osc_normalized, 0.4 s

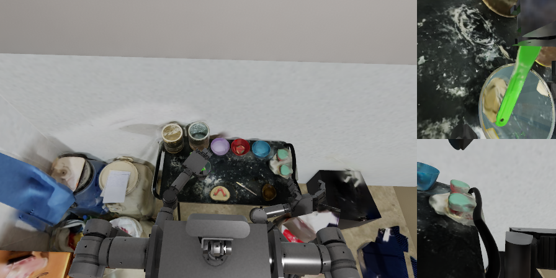R 359 -439 155, 94 -3 -33, 14 94 30, 124, tips -60 -28 152, -103 -169 146, -79 -190 142, -6 -90 64. L 483 76 58, -2 3 -100, 99 -10 -3, 111, tips -60 55 144, -85 176 130, -65 206 125, -11 105 32. Camera -86 26 1335, 51 0 -86, 3 -100 1

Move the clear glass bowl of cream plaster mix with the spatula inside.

[0.000, 0.000, 0.000, 0.000, 0.000, 0.000, -1.00, 0.000, 0.000, 0.000, 0.000, 0.000, 0.000, 0.000, 0.000, 0.000, 0.000, 0.000, 0.000, 0.001, 0.000, -0.009, 0.003, 0.000, 0.013, -0.27, 0.011, 0.064, -0.027, 0.032, -0.057, 0.004, 0.075, -0.136, 0.027, 0.000, 0.000, 0.000]
